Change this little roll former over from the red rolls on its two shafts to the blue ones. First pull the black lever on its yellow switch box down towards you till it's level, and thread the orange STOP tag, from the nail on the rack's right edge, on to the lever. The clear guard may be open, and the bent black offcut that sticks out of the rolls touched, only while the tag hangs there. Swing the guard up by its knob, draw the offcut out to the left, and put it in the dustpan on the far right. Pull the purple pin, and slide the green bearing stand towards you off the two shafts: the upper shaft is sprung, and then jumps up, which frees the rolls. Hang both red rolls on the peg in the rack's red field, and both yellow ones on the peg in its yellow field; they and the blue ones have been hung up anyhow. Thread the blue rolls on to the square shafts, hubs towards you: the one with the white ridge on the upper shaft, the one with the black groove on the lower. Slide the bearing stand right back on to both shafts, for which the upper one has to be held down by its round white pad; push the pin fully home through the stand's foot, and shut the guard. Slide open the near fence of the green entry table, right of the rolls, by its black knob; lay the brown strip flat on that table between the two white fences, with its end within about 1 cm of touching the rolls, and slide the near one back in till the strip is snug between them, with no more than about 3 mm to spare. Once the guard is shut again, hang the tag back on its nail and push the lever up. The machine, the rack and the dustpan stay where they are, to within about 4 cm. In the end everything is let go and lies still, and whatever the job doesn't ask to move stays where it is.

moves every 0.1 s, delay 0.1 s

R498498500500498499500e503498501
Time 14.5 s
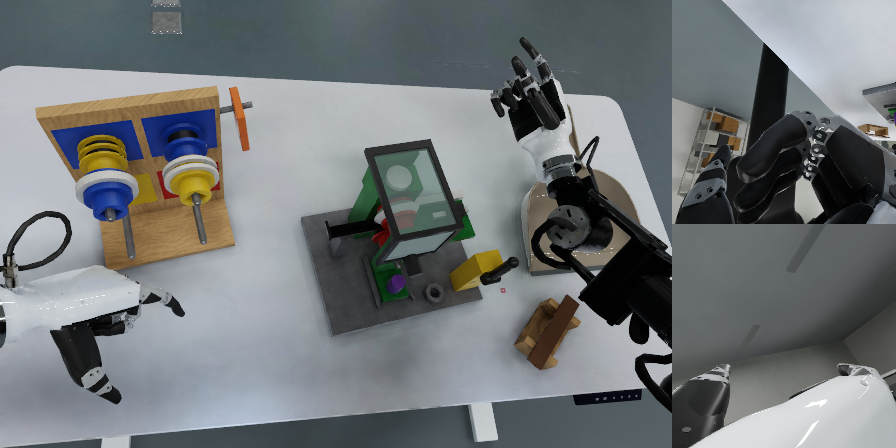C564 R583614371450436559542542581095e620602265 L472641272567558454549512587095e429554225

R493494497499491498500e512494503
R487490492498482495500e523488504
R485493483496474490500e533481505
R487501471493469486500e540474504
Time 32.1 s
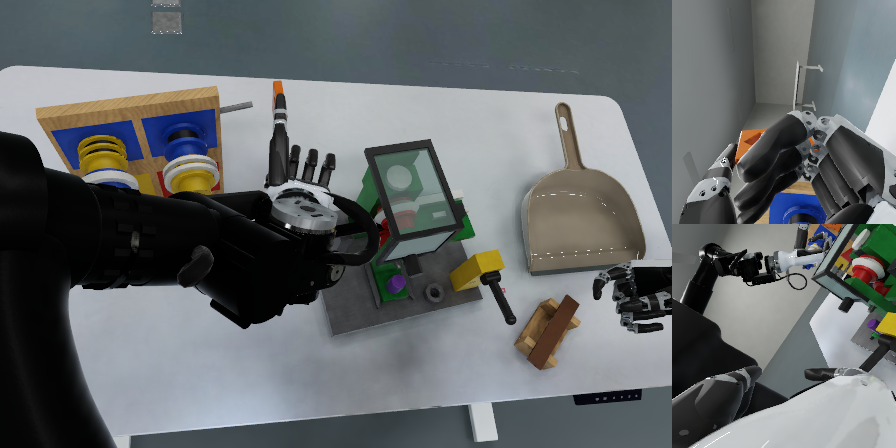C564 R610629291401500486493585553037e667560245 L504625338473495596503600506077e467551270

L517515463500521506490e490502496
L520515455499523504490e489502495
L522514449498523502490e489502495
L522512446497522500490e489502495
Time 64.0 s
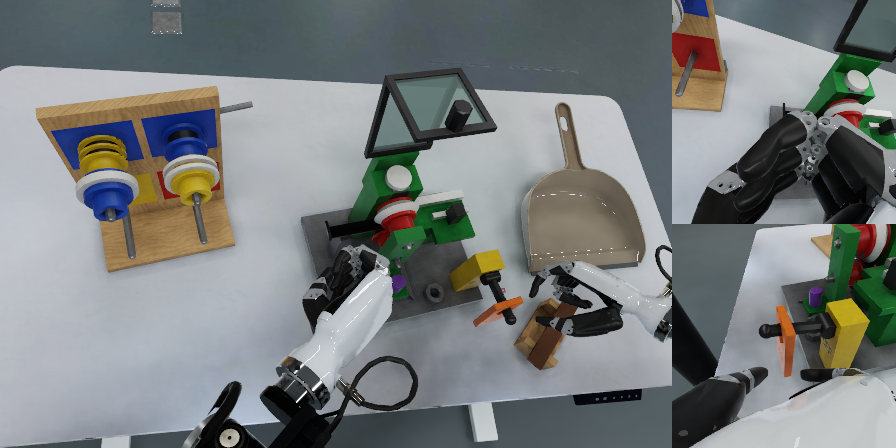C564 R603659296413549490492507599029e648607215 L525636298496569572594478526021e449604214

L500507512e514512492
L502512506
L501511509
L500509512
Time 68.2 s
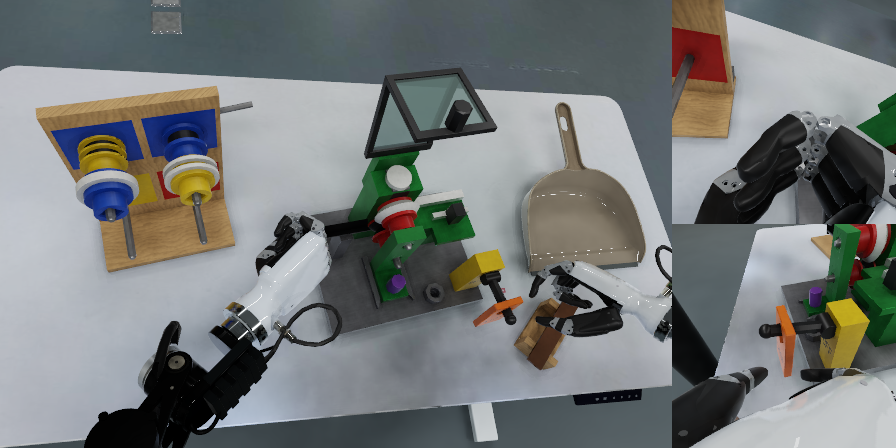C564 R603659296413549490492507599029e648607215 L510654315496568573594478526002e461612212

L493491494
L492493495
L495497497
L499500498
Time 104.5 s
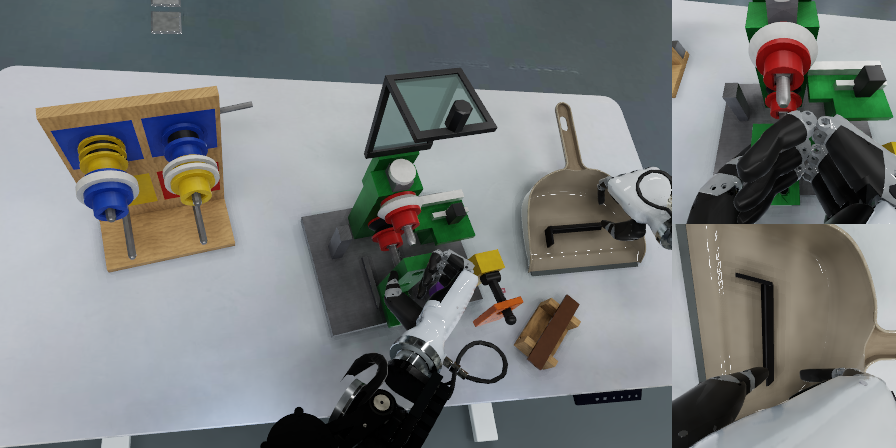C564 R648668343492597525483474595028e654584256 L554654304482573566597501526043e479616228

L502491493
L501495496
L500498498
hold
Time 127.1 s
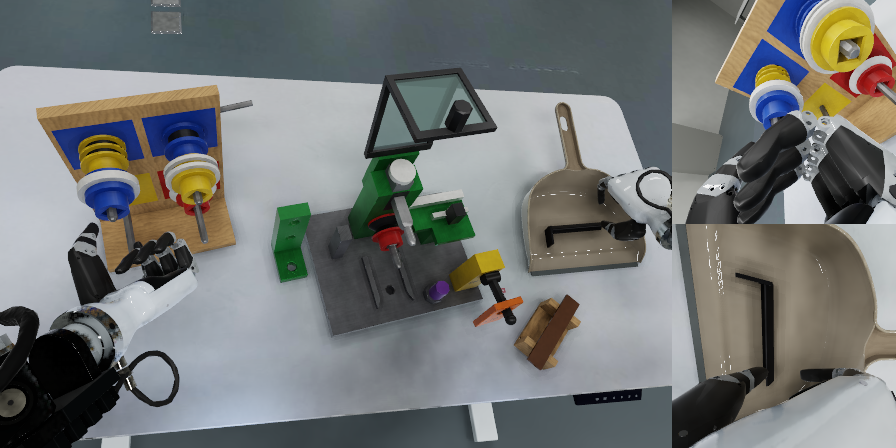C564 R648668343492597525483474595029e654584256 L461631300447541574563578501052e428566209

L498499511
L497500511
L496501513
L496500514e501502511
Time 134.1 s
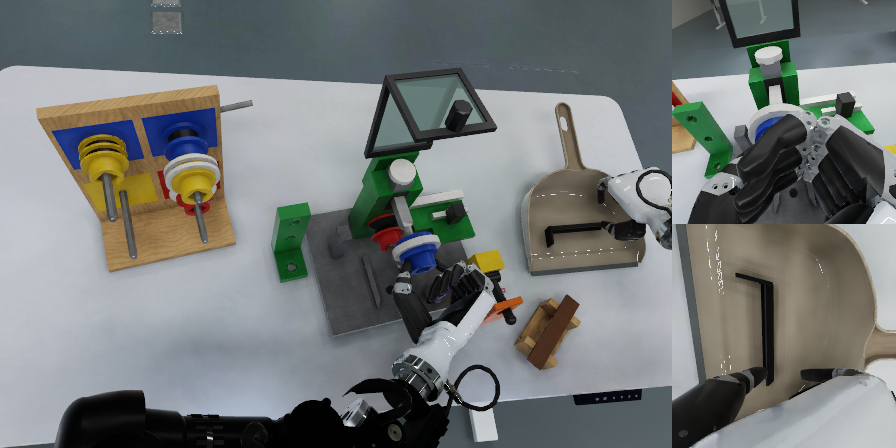C564 R648668343492597525483474595029e654584256 L555646304478545586598514517034e476606247

L496500512e496505491
L495500513e496507488
L495502510
L495501511
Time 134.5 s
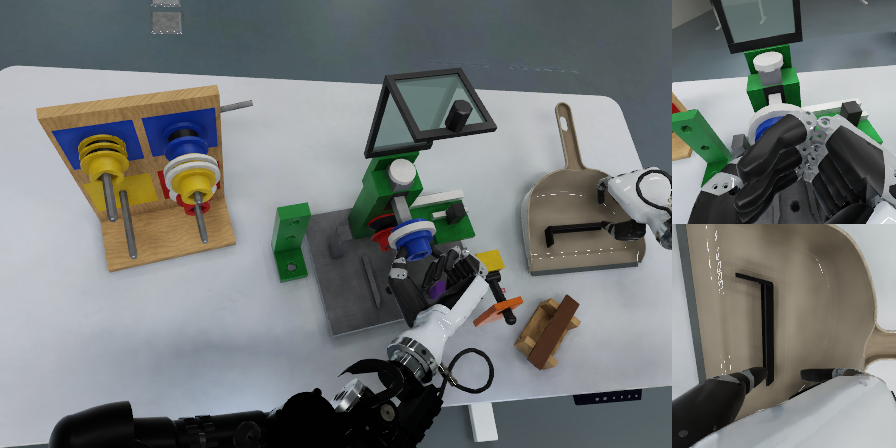C564 R648668343492597525483474595029e654584256 L553646309478545586598514517034e475608245

L496501511
L496500513e499503494
L496500512e499504493
L497501509
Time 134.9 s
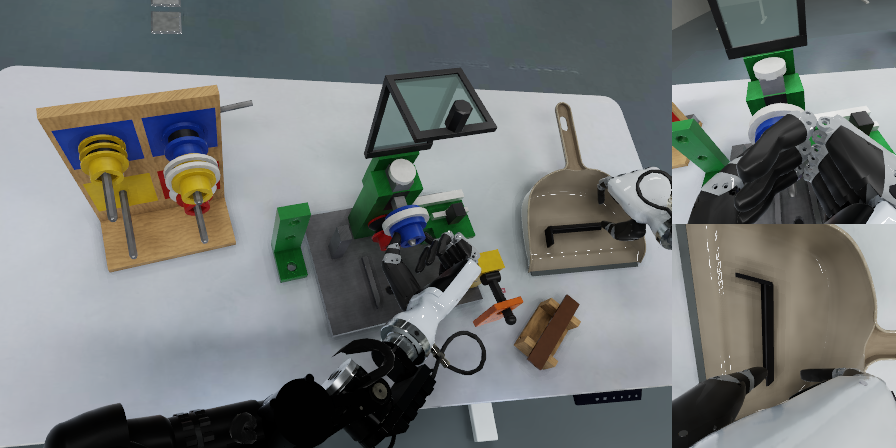C564 R648668343492597525483474595029e654584256 L552646314478545586597514518034e474608244

L497500511
L497500512
L497500509
L498499507e500503496
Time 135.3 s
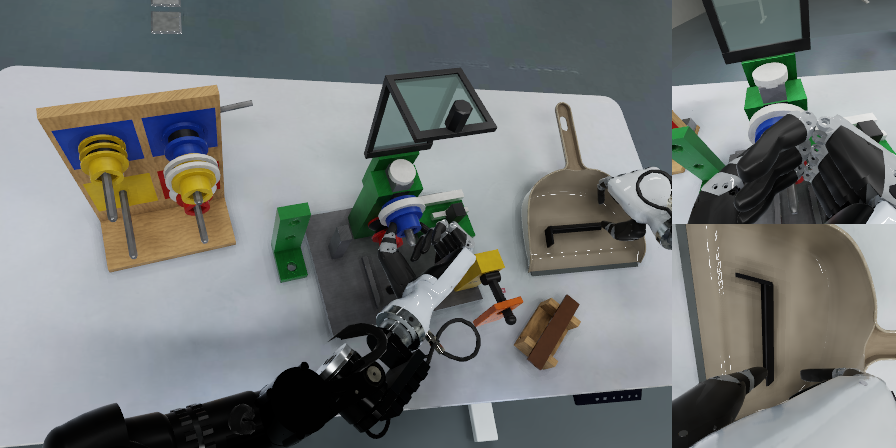C564 R648668343492597525483474595029e654584256 L551646318478545586597514517034e474608244

L499500503500500500527e500503495
L500500500500500499527
L500500500500500499514
hold
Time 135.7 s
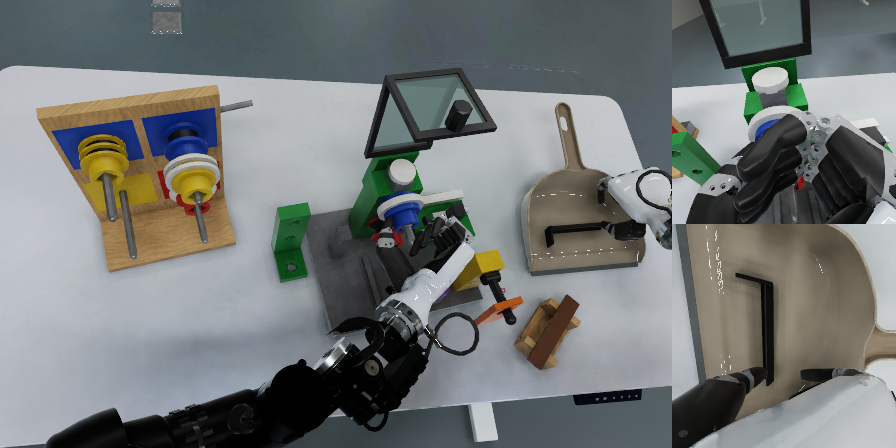C564 R648668343492597525483474595029e654584256 L550646319478545587598514517050e475608244

hold
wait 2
L501500495
L502500491
L503500489
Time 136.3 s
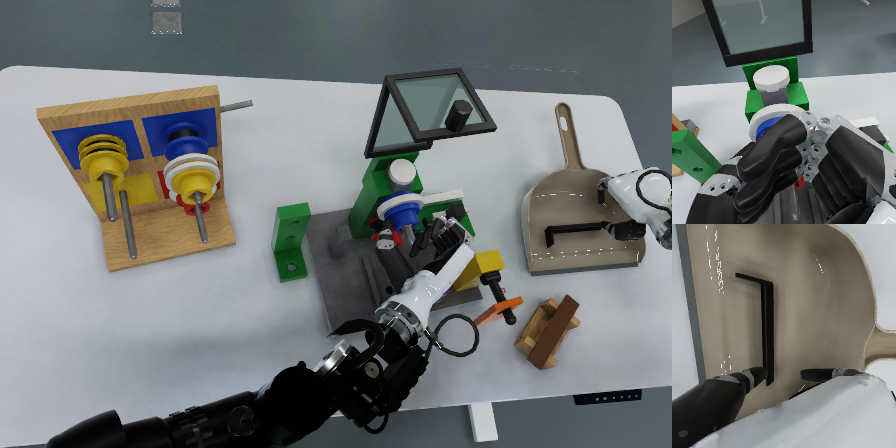C564 R648668343492597525483474595029e654584256 L550646318478545586598513518050e475609243

L502501493
L502501494
L502500493
L503499491
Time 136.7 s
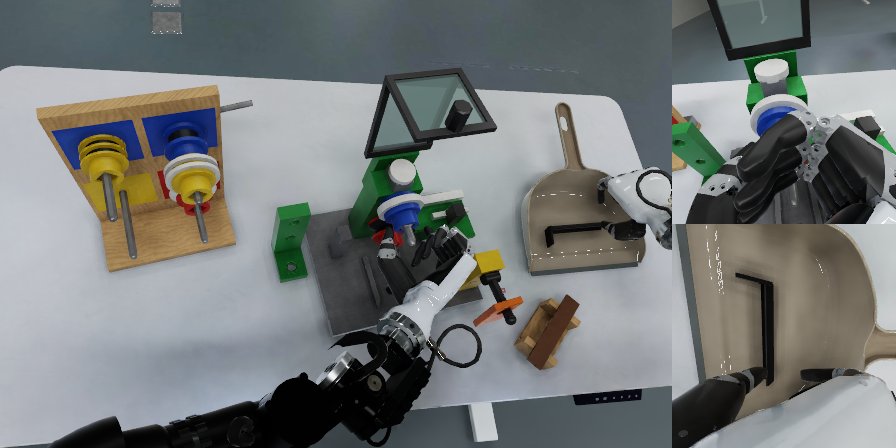C564 R648668343492597525483474595029e654584256 L551646315478545586597513518050e474609242

L503499492
L502500494
L502496493500500500505
L502491490500500500505
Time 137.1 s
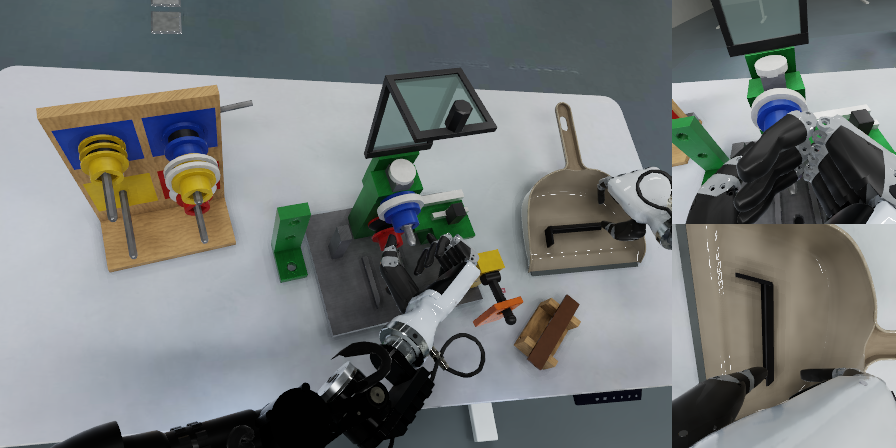C564 R648668343492597525483474595029e654584256 L552646313478545586597513518051e474610241

L502488489
L501490491
L500495496
hold
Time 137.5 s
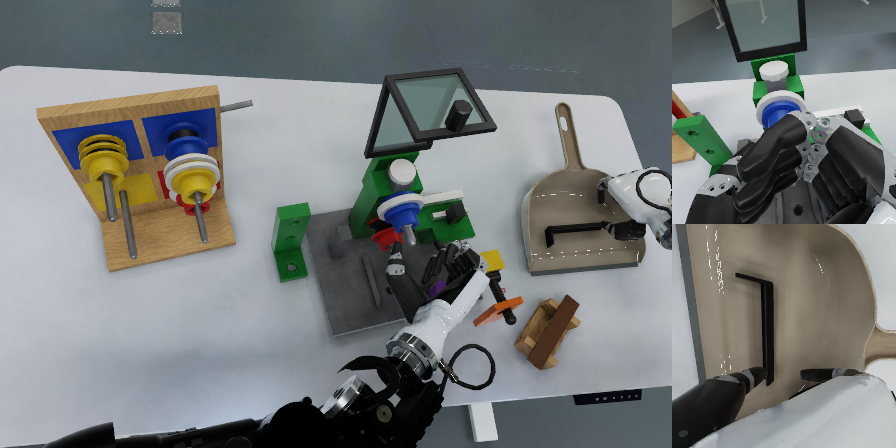C564 R648668343492597525483474595029e654584256 L552642309478546586598513518052e473609241

hold
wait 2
L501506500499501502500e502500501
L503523503498503507500e507501502
L503542506497505512500e513502503
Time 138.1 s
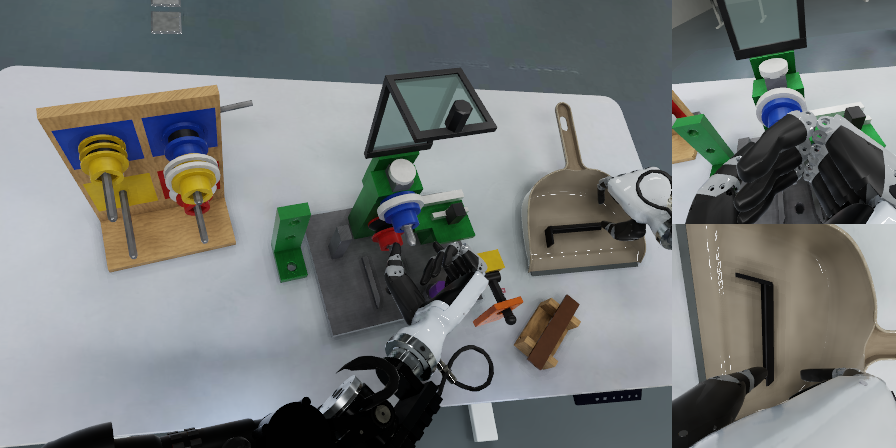C564 R648668343492597525483474595029e654584256 L552643309478546586597514517052e473609241

L500551507496505514500e516503503
L498547506495505513500e515503502
L499531503496503508500e511502501
L500511502499501503500e505501501
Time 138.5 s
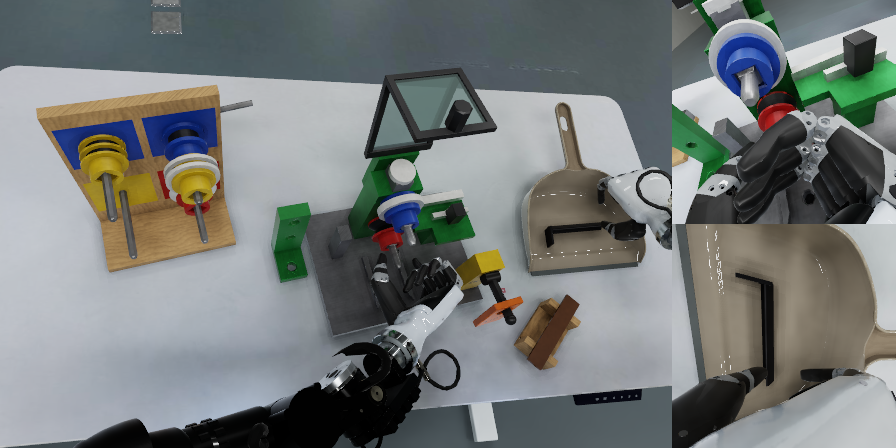C564 R648668343492597525483474595029e654584256 L552664311476547585594534508052e478610242

L501501501
hold
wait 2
L499499504
L498499508
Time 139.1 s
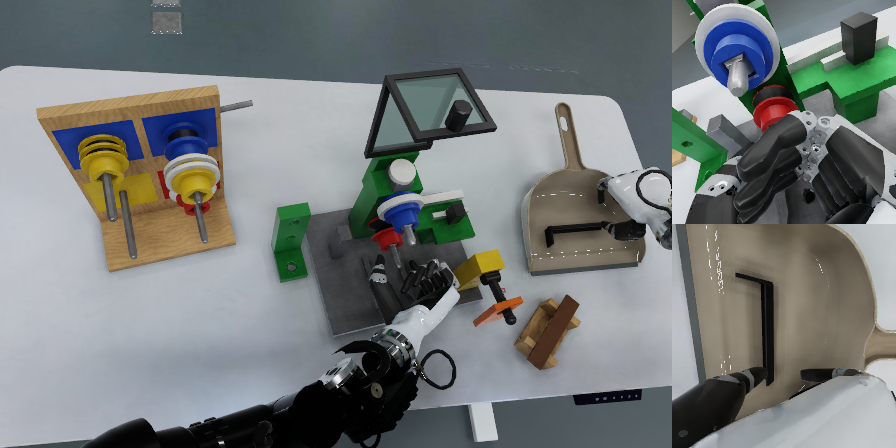C564 R648668343492597525483474595029e654584256 L552665312476547585593535507052e479610242

L496499513
L495499514
L497499509
L498500508
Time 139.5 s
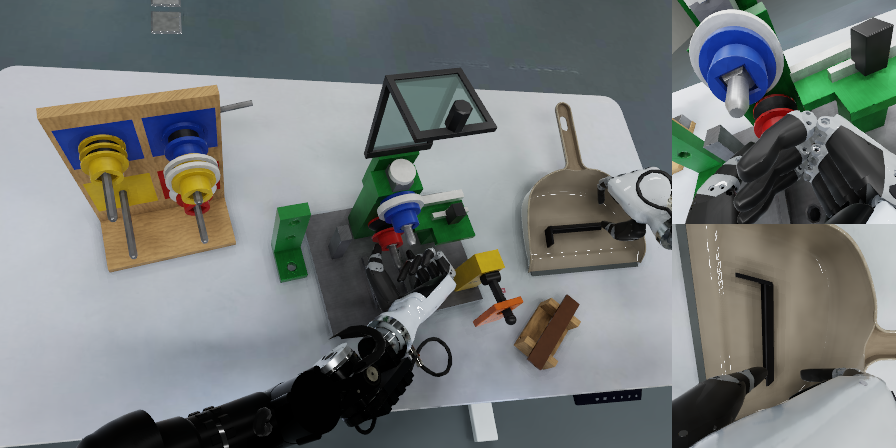C564 R648668343492597525483474595029e654584256 L551665316476547585593536507052e479610244

L497500510
L498499509
L499499506
L500500503500500500464
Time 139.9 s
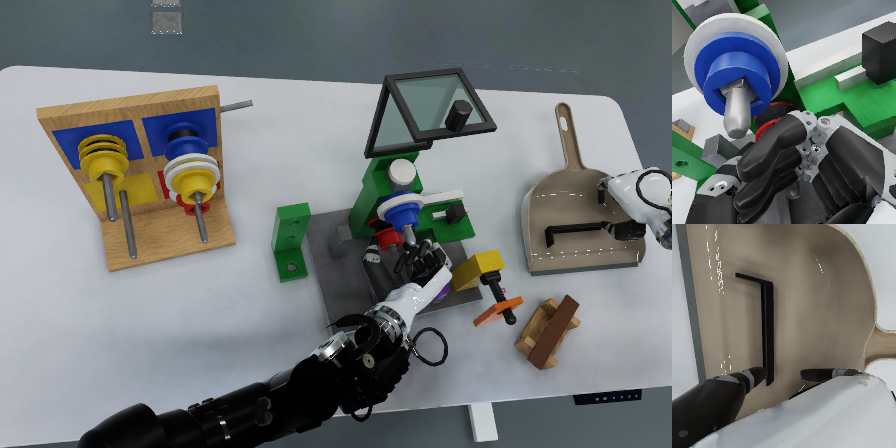C564 R648668343492597525483474595029e654584256 L550665319476547585593536507052e480609245

L500500501500500500464
L500499500500500500484
L500499499500500500484
L500499499500500500484
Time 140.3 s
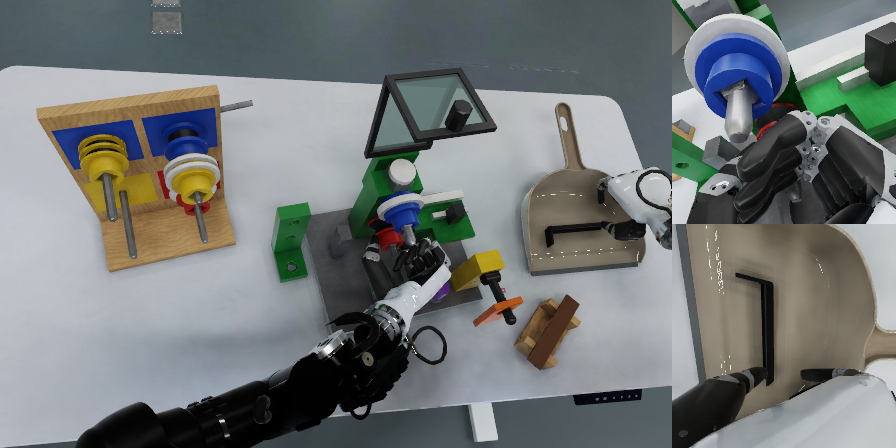C564 R648668343492597525483474595029e654584256 L549665319475547585593536507039e480609245

L501499498
L502499496
L503500491
L505500486
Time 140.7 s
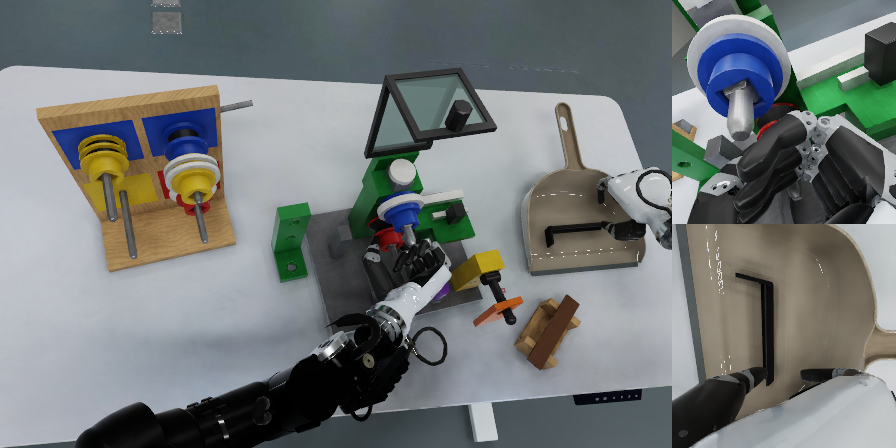C564 R648668343492597525483474595029e654584256 L549665319475547585593536508038e479609245

L507500482
L500500500500500500487
L500500500500500500487
L499499503500500501487
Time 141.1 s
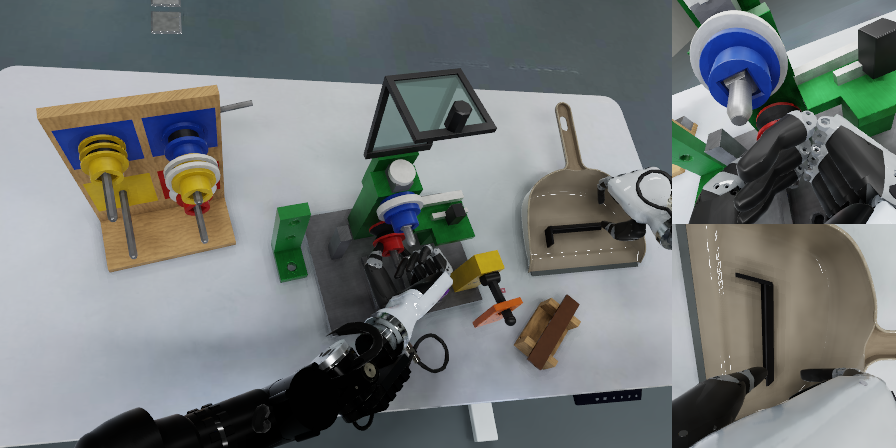C564 R648668343492597525483474595029e654584256 L550665317475546585593537508036e479609244

hold
L499499502
L500499501
hold
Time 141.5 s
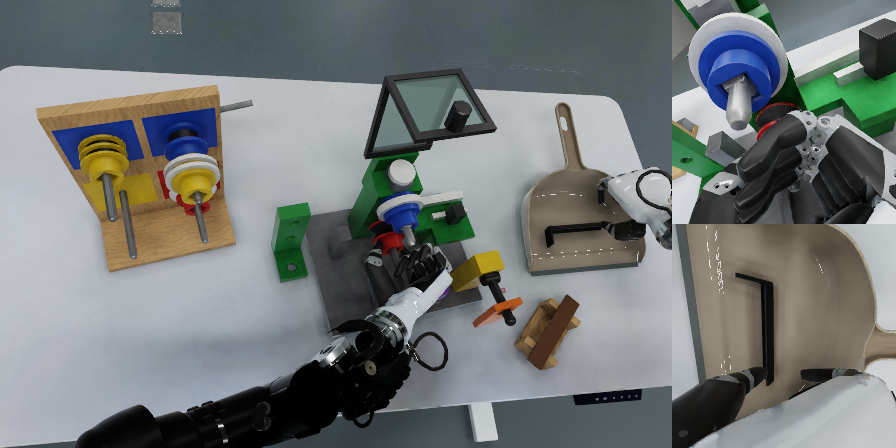C564 R648668343492597525483474595029e654584256 L550665317475546585593537507036e479609244

L501500502
L502501502500500498490
L502501501
L502500499
L503500496
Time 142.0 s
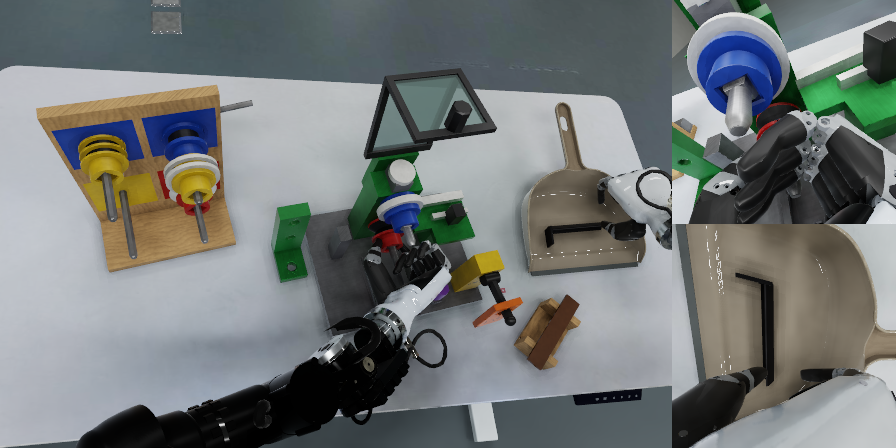C564 R648668343492597525483474595030e654584256 L549665318475546585593536508036e480609244

L504500495
L505500491
L506500487
L506500486
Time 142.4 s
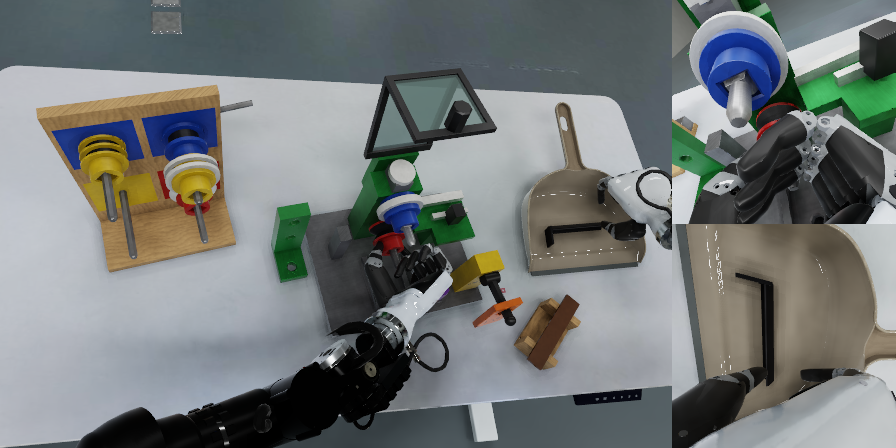C564 R648668343492597525483474595030e654584256 L550665316475546585593536508036e479609244

L506500486
L506500485
L506500484
L507500484
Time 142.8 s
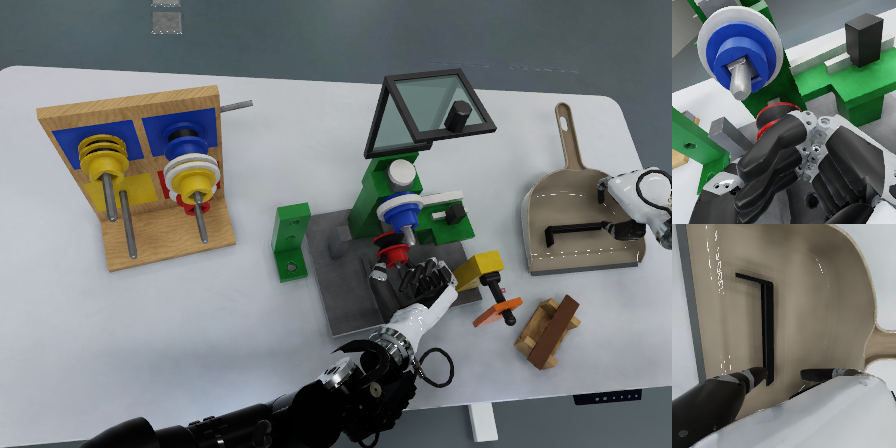C564 R648668343492597525483474595030e654584256 L551665311475546585593536508036e479610242

L506500487
L505500487e500500500
L504501486e500500500
L504499489
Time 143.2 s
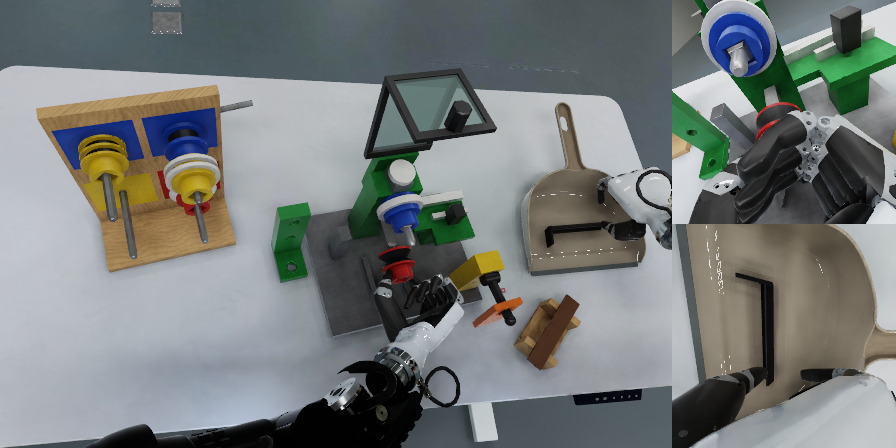C564 R648668343492597525483474595030e654584256 L553665306475547585593536507036e479611241

L504499490
L504500489
L504500489
L504501489
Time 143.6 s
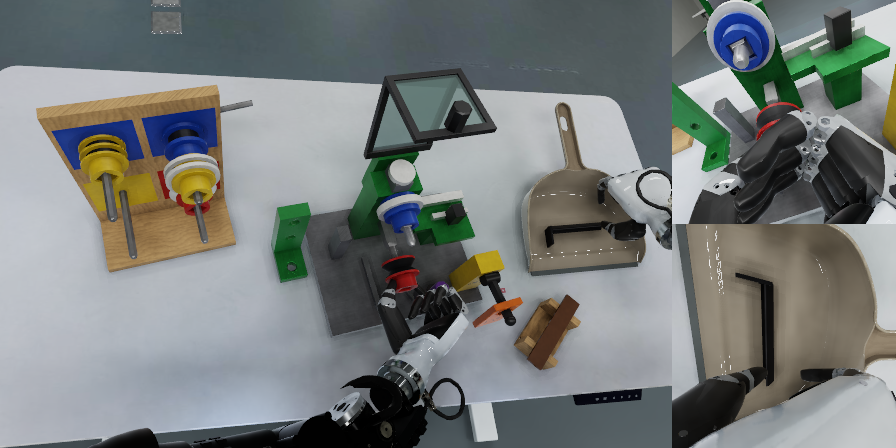C564 R648668343492597525483474595030e654584256 L554665302475546585593536508036e479611240

L504500490
L503500491
L503500492
L502501495
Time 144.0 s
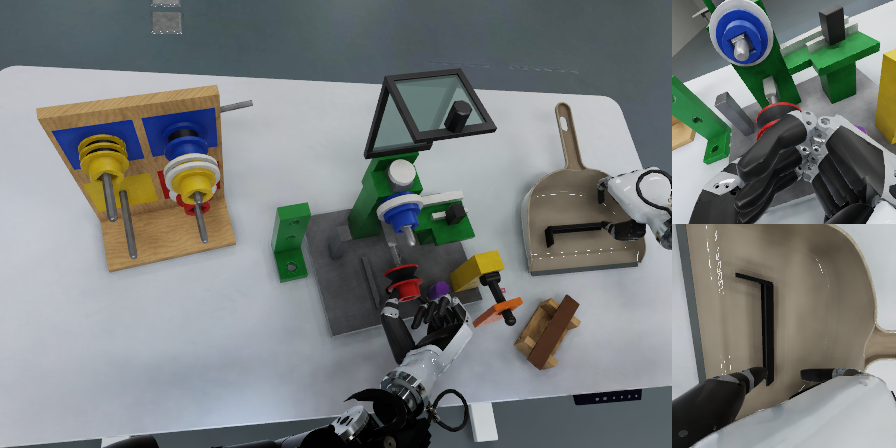C564 R648668343492597525483474595030e654584256 L555665299475546585593536507036e479612239

L502494497
L501488498
L501484500
L500486501
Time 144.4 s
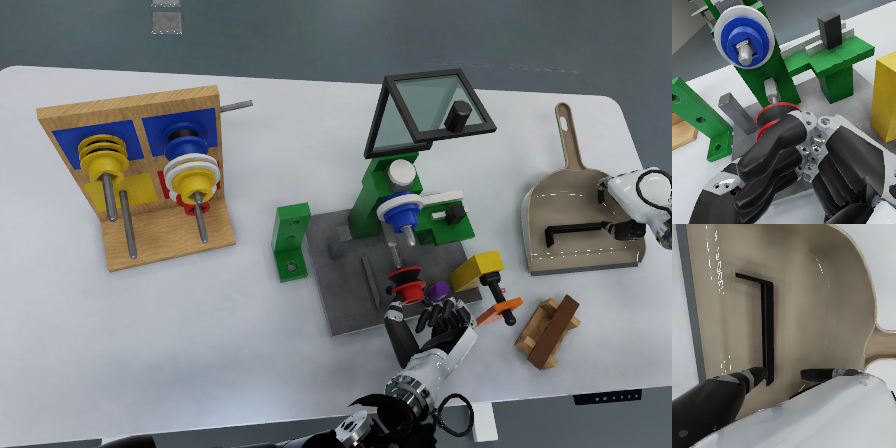C564 R648668343492597525483474595030e654584256 L556662297475547585593536507036e479612239

L500492501
L500498500
hold
hold
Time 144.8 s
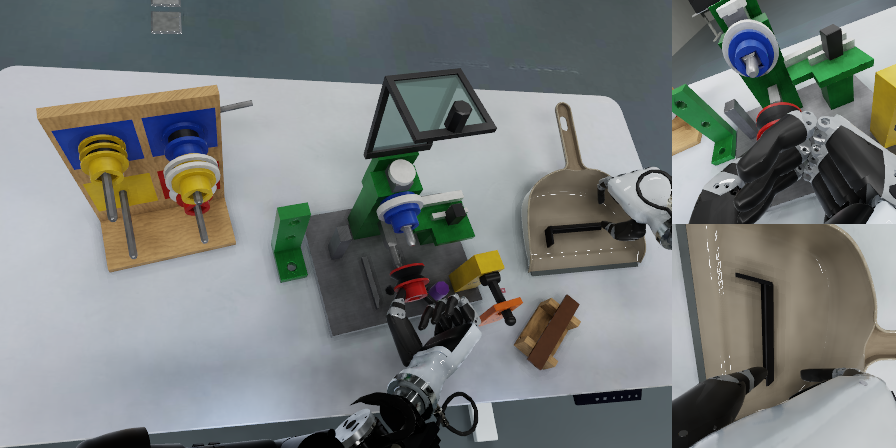C564 R648668343492597525483474595030e654584256 L556660298476547585593536507036e477610241

L495501501499501502490e496497504
L482506502498504508490e486488514
L461510505497506516490e474475525
L436510511495505523490e464462533
L413506515494503528490e460449534
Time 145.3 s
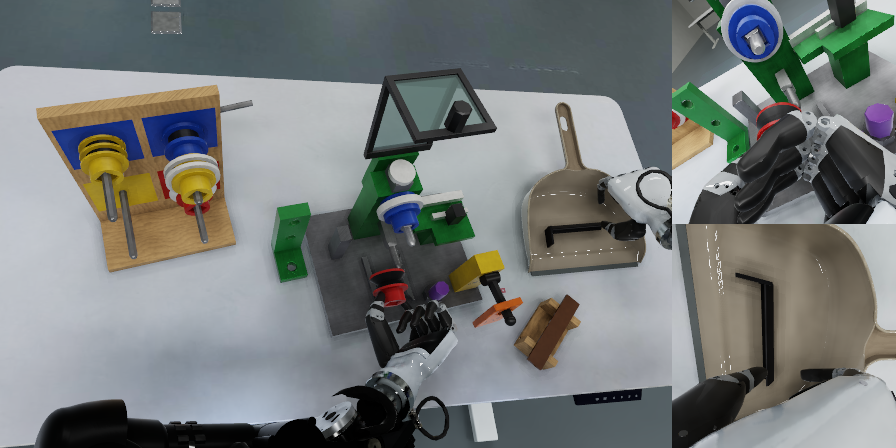C564 R648668343492597525483474595030e654584256 L545665297473548584586551498036e471604247

L396498517494500531490e459439530
L390487515493496531490e463436522
L397478510494493527490e469440512
L416476505495492520490e477451505
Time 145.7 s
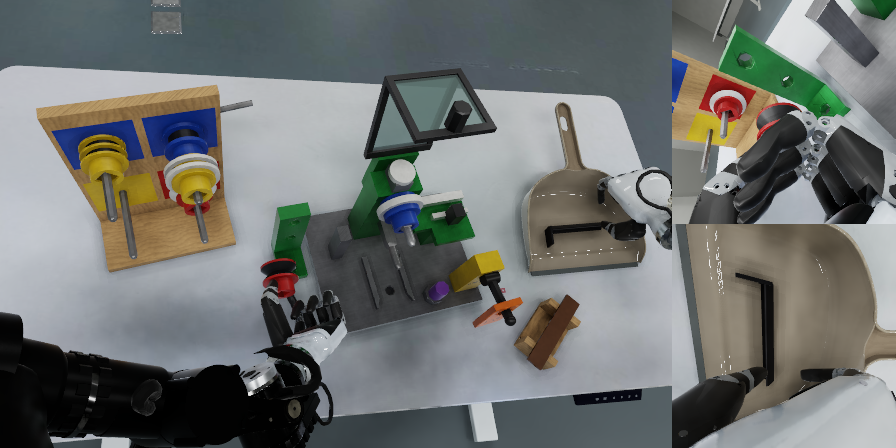C564 R648668343492597525483474595030e654584256 L504666298452543577557581490036e456583257

L448481503498494512490e486469501
L480489504500498505490e494487500
L496496502
hold
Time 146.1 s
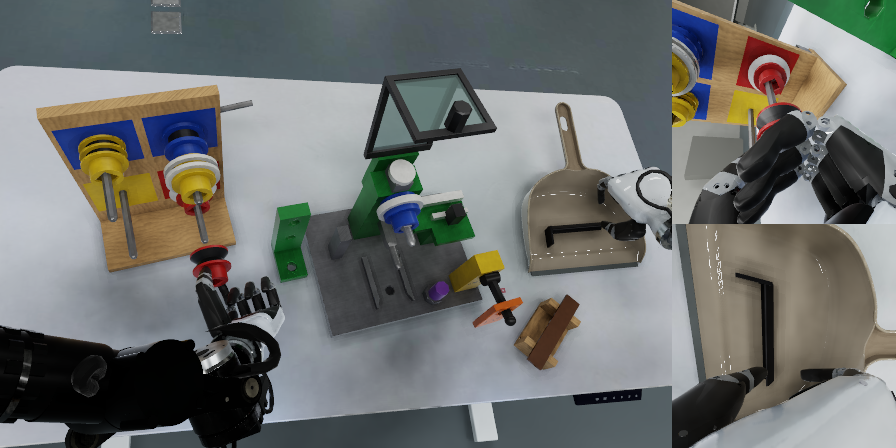C564 R648668343492597525483474595030e654584256 L486660299441538572545589490036e451571258

hold
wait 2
L498499503502499500490
L496498508504498501490
L496500509
